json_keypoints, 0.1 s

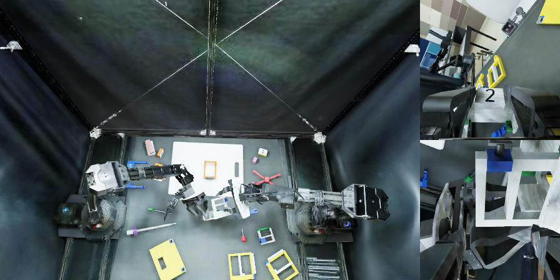R 39 -52 204, -1 66 -75, -93 -27 -23, 46. L -14 10 147, -82 -46 -34, 8 49 -87, 42. Camera -177 10 1254, 42 -2 -91, 2 -100 3
{"right": {"points": [40.2, -131.5, 294.4, 70.0, -43.2, 211.8, 8.0, -61.3, 196.7]}, "left": {"points": [85.0, 64.9, 187.5, -11.3, 25.5, 120.1, -16.4, -5.0, 173.5]}}

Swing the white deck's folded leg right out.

{"right": {"points": [45.2, -142.2, 299.1, 76.7, -54.8, 216.2, 14.1, -71.5, 201.4]}, "left": {"points": [85.0, 64.5, 188.5, -12.8, 12.9, 140.8, -14.2, 3.2, 158.3]}}
